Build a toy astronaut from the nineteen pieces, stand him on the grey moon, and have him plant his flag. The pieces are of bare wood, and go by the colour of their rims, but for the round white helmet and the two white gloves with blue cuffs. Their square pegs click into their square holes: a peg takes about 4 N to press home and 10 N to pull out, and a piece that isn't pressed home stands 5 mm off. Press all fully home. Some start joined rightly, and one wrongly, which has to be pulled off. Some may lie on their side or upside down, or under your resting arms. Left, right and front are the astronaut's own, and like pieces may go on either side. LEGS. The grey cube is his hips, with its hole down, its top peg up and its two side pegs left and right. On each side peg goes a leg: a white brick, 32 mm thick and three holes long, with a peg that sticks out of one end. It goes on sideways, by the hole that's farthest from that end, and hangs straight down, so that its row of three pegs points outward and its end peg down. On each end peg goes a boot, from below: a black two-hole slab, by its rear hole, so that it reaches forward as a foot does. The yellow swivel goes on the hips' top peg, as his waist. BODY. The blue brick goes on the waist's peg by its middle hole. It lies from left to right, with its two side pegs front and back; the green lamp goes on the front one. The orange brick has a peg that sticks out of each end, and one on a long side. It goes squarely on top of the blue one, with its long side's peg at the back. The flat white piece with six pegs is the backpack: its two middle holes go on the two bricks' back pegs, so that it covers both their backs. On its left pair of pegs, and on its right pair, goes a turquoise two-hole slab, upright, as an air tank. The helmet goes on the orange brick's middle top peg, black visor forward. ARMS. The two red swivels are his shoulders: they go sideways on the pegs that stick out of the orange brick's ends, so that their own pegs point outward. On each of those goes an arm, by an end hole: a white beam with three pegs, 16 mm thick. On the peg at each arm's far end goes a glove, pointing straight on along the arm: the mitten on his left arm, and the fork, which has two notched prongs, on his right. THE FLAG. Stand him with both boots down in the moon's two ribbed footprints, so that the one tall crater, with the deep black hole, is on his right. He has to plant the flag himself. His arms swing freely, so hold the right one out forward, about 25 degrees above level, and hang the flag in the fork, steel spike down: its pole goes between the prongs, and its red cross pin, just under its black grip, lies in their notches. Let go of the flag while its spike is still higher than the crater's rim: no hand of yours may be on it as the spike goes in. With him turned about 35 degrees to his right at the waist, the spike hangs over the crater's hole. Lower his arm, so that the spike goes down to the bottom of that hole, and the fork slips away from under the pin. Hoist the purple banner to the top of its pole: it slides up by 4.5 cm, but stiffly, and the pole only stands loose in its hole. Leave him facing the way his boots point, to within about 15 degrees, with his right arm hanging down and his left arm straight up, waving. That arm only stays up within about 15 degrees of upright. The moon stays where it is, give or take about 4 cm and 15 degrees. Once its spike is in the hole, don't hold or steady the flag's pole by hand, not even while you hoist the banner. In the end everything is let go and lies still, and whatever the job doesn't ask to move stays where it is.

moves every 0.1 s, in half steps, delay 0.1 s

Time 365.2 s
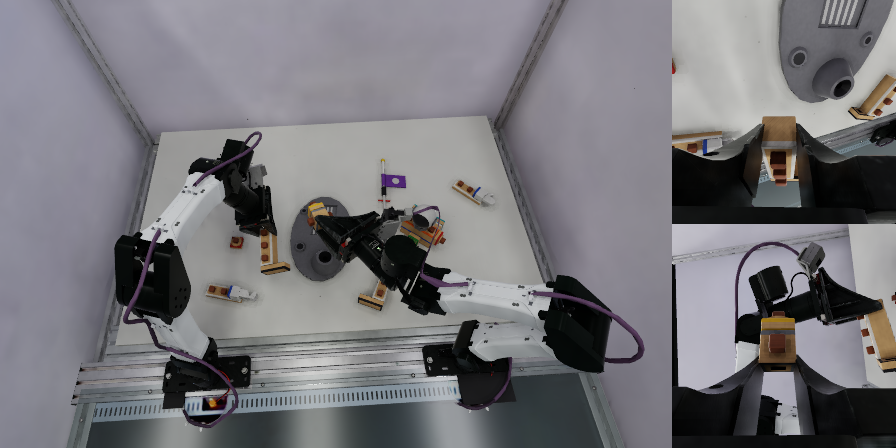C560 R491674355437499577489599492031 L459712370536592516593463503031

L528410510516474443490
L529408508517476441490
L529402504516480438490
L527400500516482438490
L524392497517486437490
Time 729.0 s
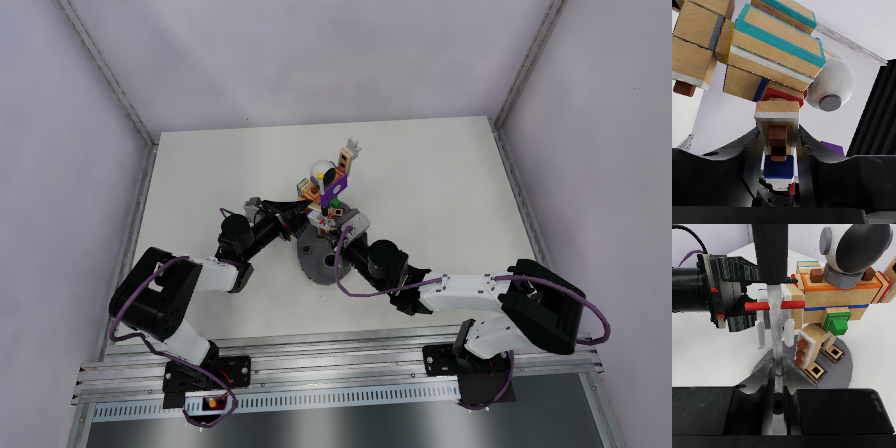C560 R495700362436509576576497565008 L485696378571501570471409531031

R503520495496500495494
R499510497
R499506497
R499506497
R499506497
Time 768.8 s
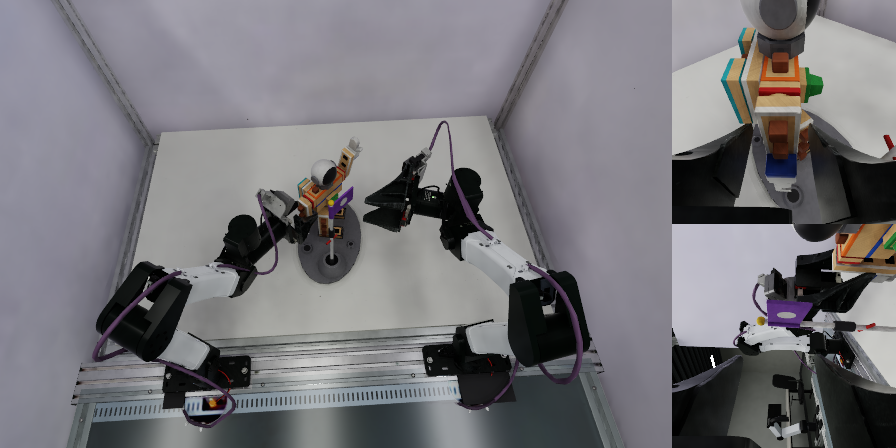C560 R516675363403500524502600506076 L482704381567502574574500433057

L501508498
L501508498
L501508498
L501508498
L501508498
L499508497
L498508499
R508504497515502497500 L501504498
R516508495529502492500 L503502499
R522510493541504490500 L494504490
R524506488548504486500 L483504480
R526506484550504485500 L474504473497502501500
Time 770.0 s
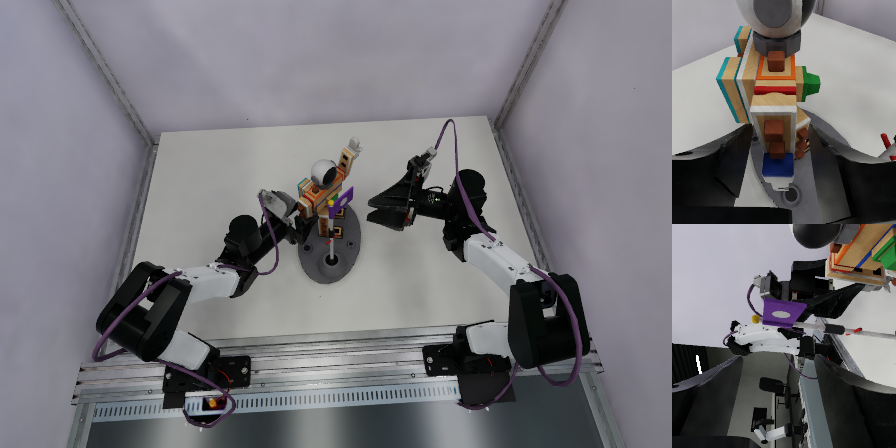C560 R518677364403501526505599515076 L483704381568503574574500432057

R528510485549504485500 L466512465
R527514487549504483500 L464526461491502504500
R526518489548504482500 L461534462488500505500
R525520491548504482500 L464542461485502508500
R527520491548506482500 L465548459481504510500
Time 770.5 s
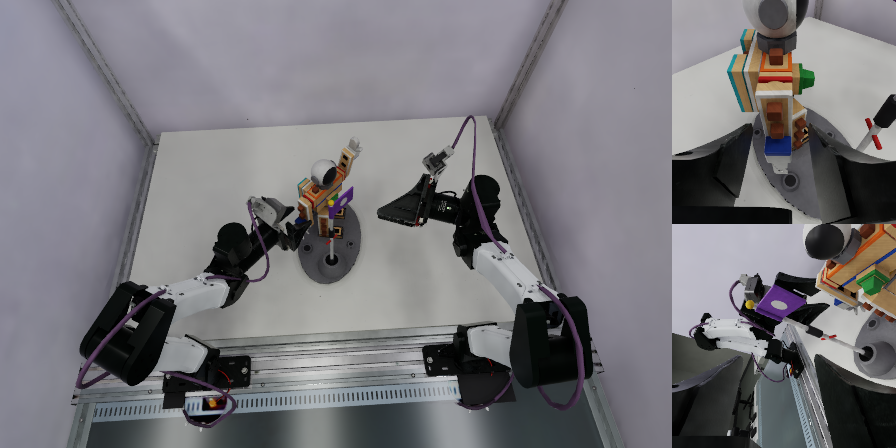C560 R523677362405500531514589544076 L479701376568501574574500432057

R525522495548506482500 L469530468482506513500
R522524496549506480500 L474512475482506513500
R521524499549504480500 L478498473481510515500
R521524502549504480500 L481488472480512517500
R520526506544504480500 L480470465483516516500
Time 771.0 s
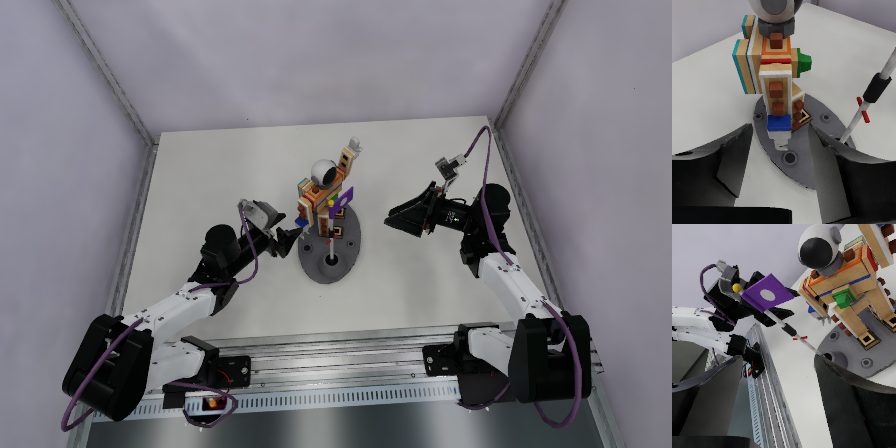C560 R529681362407500537527567569076 L473699370569508572572500431057

R517524506544506480500 L479462453482518518500
R511518506538504484500 L481474454483518516500
R511516506534504486500 L486470457485522517500
R512516508532504485500 L491468461484524519500
R513516509532504485500 L493458465486528518500
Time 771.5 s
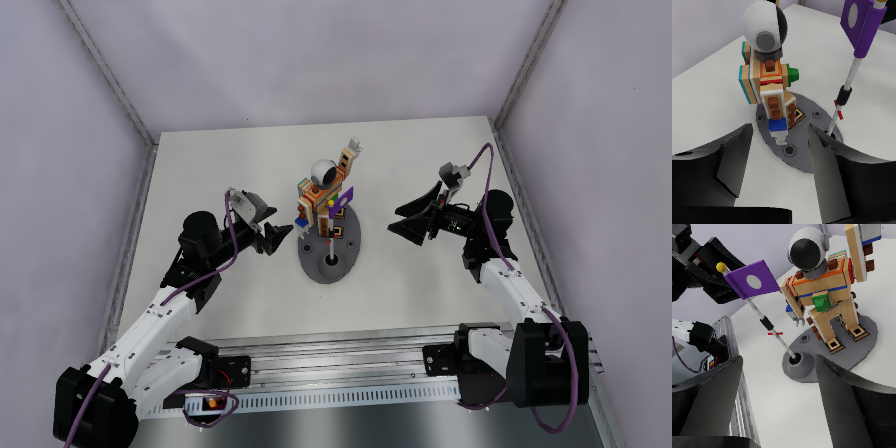C560 R532685363408500540535546582076 L470686365574513566566505425057

R514518512539506482500 L507450481488536519500
R517520515544506480500 L518456496487544520500
R519522516547508479500 L532478525481548519500
R519522519549508478500 L536496543479552519500
R515514515538506484500 L525522531477540513500
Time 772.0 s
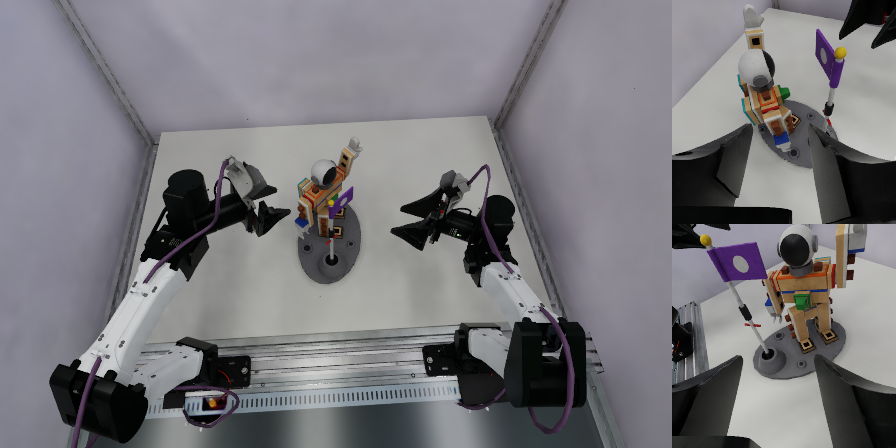C560 R535689365409501542541525588076 L472670365583518552551512415057

R513512514531506484500 L522528532481536506500
R513514514527506487500 L522522536486536502500
R511516510519506490500 L521514538488530501500
R507512508513506493500 L519524546488530498500
R505504507506504497500 L517530536486530497500
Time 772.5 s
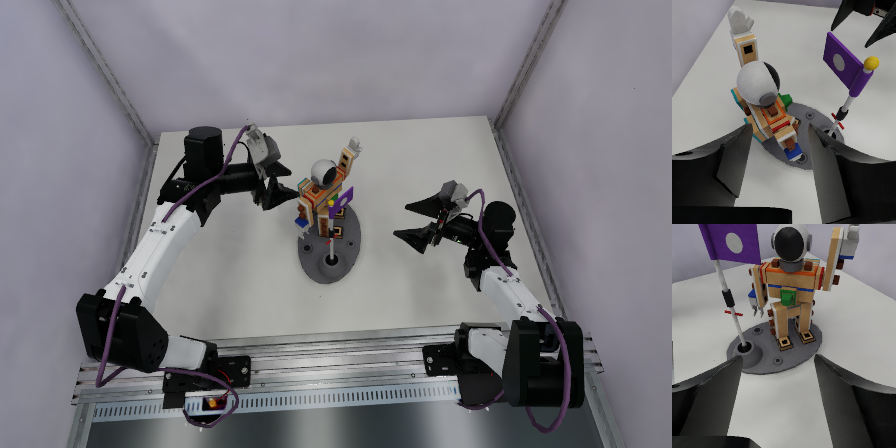C560 R537692366411500545545503589076 L478672379591528531531507405057

R503500506 L511520522488524496500
R502502505 L509522525488522494500
R502502505 L507524517488520494500
R501502503 L506520523488520492500
L502522517488514494500
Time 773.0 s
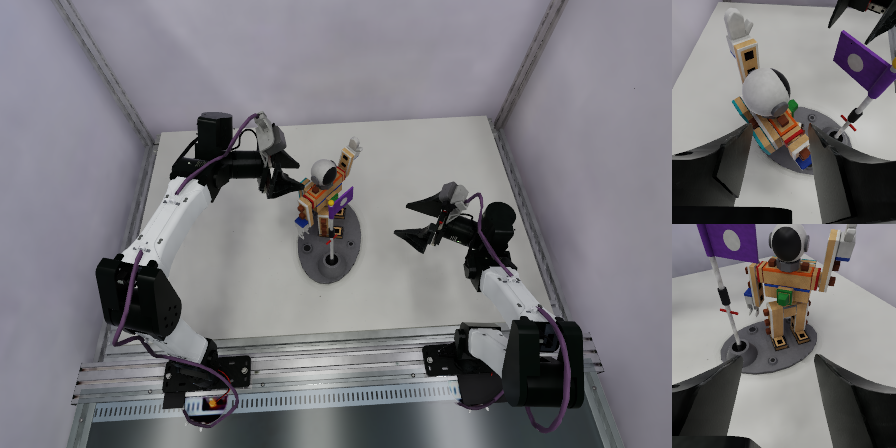C560 R538692367411500546546499589076 L481675386594528520519505402057

L501522512487512495500
L499518506487510495500
L499514511489510494500
L499520511488508494500
L496522512487508495500
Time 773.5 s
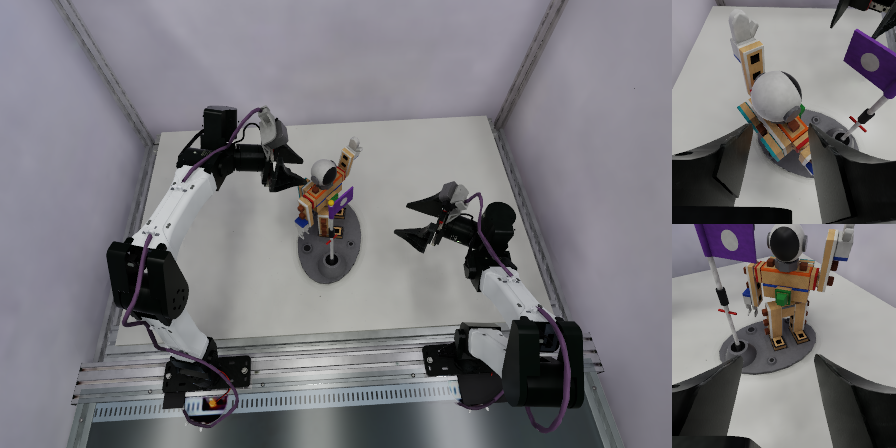C560 R538692367411500546546499589076 L482676390595527516515504401057

L496520512487508495500
L496516512488508496500
L495516504487506495500
L495516497487506495500
L494514495487504495500
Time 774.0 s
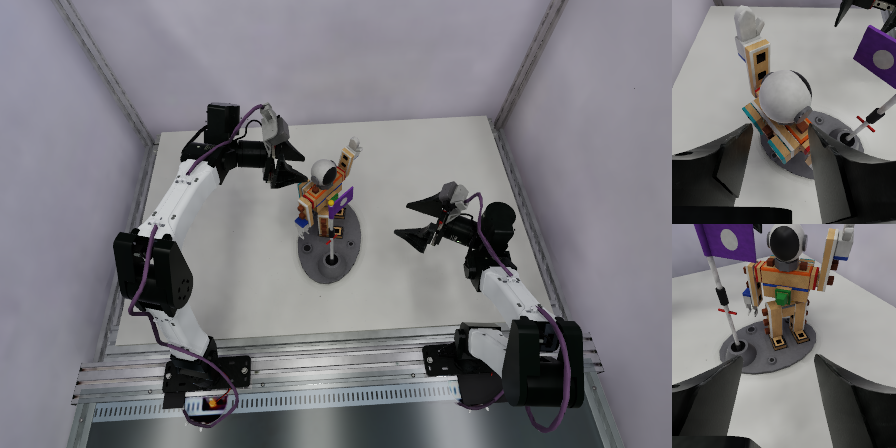C560 R538692367411500546546500589076 L483678393595526514513504401057

L494512495488504496500
L494514495488504496500
L494514495488504496500
L493514496488504496500
L497512496490502497500
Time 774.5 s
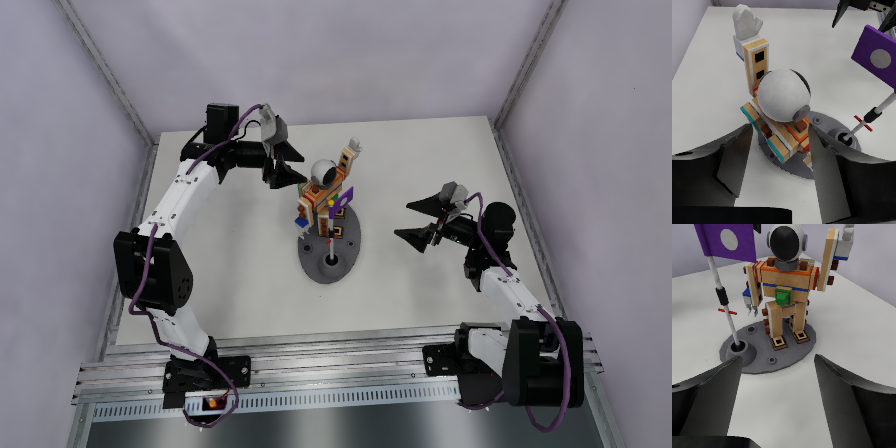C560 R538692367411500546546500589076 L482678392596526512512501401057

L499506497494502499500
L502498496
L502496496
hold
hold
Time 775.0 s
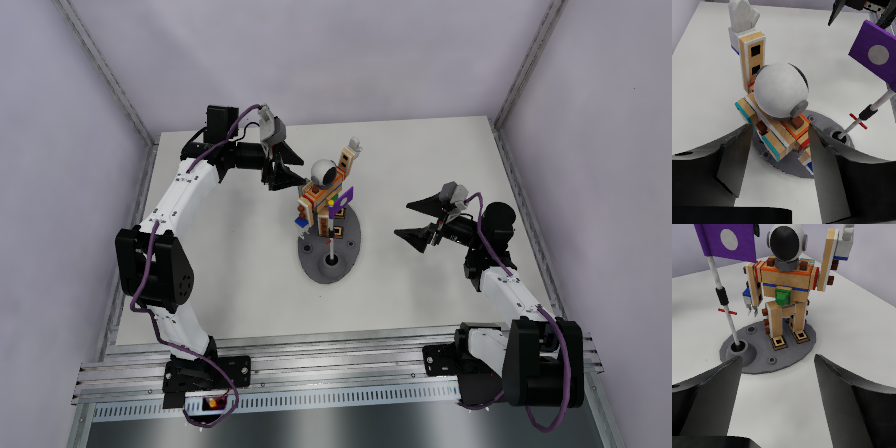C560 R538692367411500546546500589076 L482680392596525510511497401057

hold
L502494496499494506500
L504490493495486513500
L505482487495482518500
L506472485496478521500
L503460477500478522500
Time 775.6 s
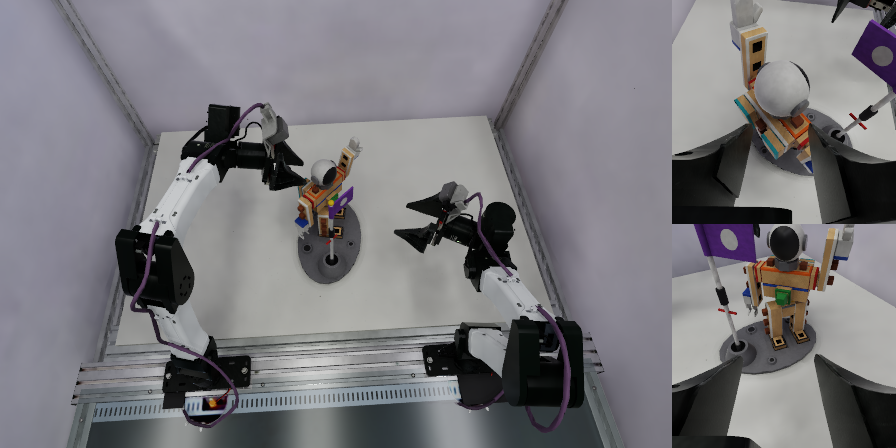C560 R538692367411500546546500589076 L482680392595529512514495401057

L498452474501474523500
L492446471503468524500
L490446468502464526500
L490442468504460527500
L491438470507456526500
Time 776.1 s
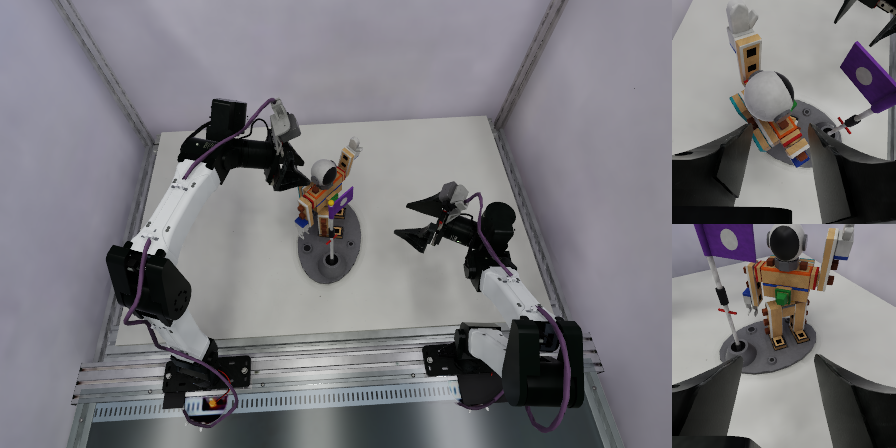C560 R538692367411500546546500589076 L484673386589541522526496403057

L491446482509454525500
L491456491511452522500
L495474509510452519500
L499486520511452514500
L506490528511454513500
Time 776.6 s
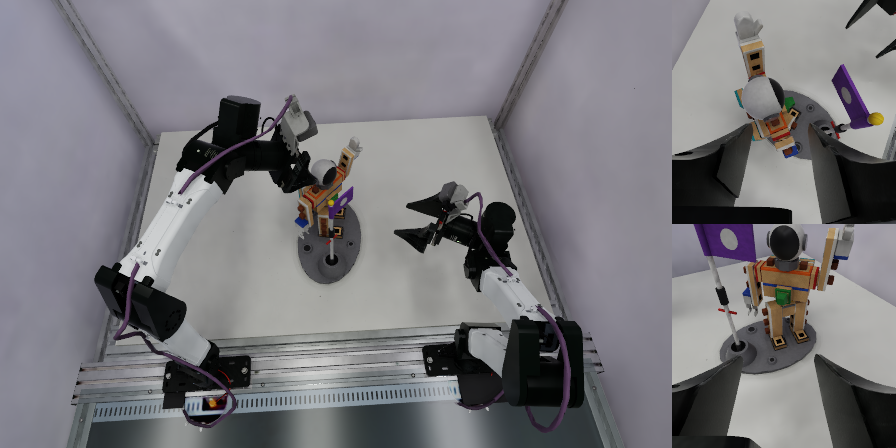C560 R538692367411500546546500589076 L487666382577551539543504410057

L510488532516456508500
L512484538518458505500
L514486543520460501500
L514490543518462500500
L516496542516462499500
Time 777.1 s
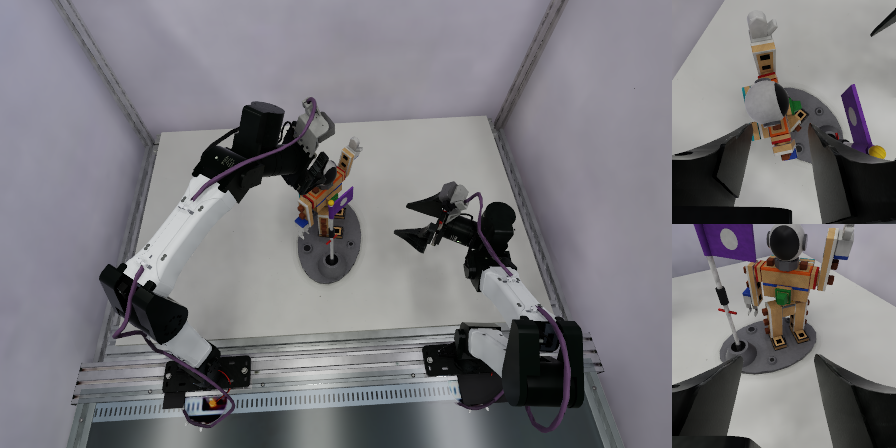C560 R538692367411500546546500589076 L491666383566554553557511419057

L520504540514466498500
L522508536513468497500
L524512537513474497500
L525516540510476498500
L525520547510482498500
